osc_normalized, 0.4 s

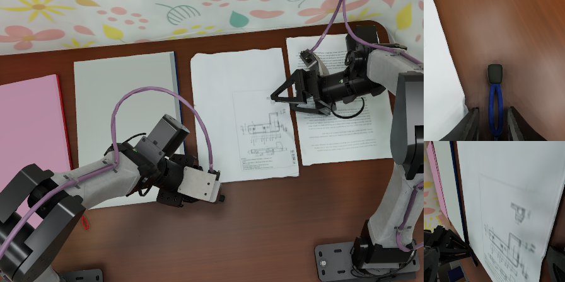R 337 -197 48, 1 84 -54, 1 -54 -84, 90. L 169 0 14, -23 -58 -78, -93 37 0, 23. Camera 12 -4 1018, 25 -3 -97, -10 -99 0

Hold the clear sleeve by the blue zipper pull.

[0.000, 0.001, 0.003, 0.007, -0.007, 0.012, -1.00, -0.002, 0.001, 0.001, 0.004, 0.004, 0.000, 1.00]
